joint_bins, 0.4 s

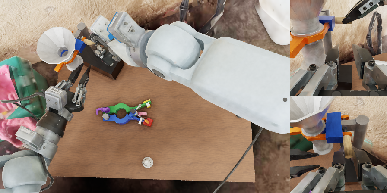R joints -9 38 -54 107 58 -22 -5, 459 15 330, 36 70 -61, 89 -46 -1, 13. L joints 46 -44 56 -109 -29 -19 -56, 403 41 305, 93 -33 -17, -34 -94 0, 20. Camera 147 -199 967, 26 11 -96, 3 -99 -11

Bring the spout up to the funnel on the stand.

131 124 129 133 131 121 128 67 128 128 128 128 128 128 128 50
